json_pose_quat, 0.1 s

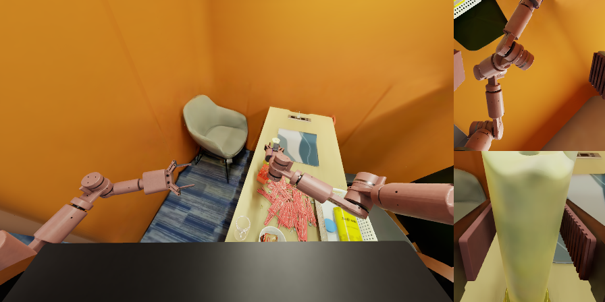R 682 -286 184, 89 -28 -35, -30 -95 1, 42. L 408 140 284, 22 -98 0, 80 18 57, 81. Base. Camera 60 0 794, 69 0 -73, -1 -100 0
{"right": {"position": [0.682, -0.286, 0.184], "rotation": [0.089, 0.812, -0.124, 0.563], "gripper": 0.042}, "left": {"position": [0.408, 0.140, 0.284], "rotation": [0.659, 0.586, 0.395, -0.258], "gripper": 0.081}, "base": [0.000, 0.000, 0.000]}

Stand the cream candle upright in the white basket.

{"right": {"position": [0.682, -0.285, 0.202], "rotation": [0.089, 0.811, -0.124, 0.564], "gripper": 0.034}, "left": {"position": [0.408, 0.140, 0.285], "rotation": [0.659, 0.585, 0.396, -0.257]}}
